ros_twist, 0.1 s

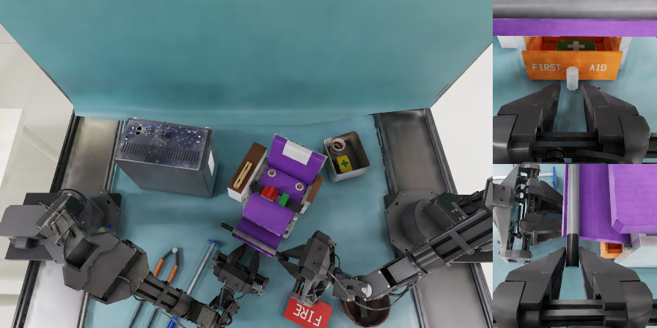R -95 -77 114, 34 69 -64, 89 -45 -1, 12. L -51 -2 30, 85 -46 -25, -47 -88 0, 22. Camera -189 14 860, 42 1 -91, 1 -100 0

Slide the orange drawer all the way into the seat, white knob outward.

right_twist: {linear: {x: 0.000, y: 0.000, z: 0.000}, angular: {x: 0.00, y: 0.00, z: 0.00}}
right_gripper: {position: 0.006}
left_twist: {linear: {x: 0.000, y: 0.000, z: 0.000}, angular: {x: 0.00, y: 0.00, z: 0.00}}
left_gripper: {position: 0.004}
